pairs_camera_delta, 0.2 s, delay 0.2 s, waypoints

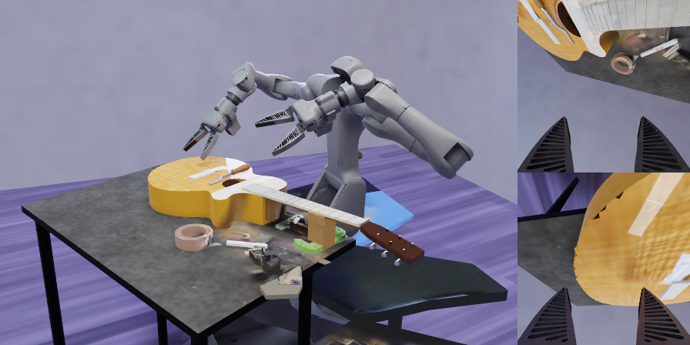R -246 -76 2140, -57 81 -15, 59 28 -76, 119. L 23 -104 1683, -88 47 -4, 38 68 -62, 119. Camera 796, 0 -94 -34

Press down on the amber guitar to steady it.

R: position x=+0 y=-1 z=+0 rotation rx=+0.0 ry=+0.0 rz=+0.1 | L: position x=-27 y=-9 z=+38 rotation rx=+9.4 ry=+4.5 rz=+2.9
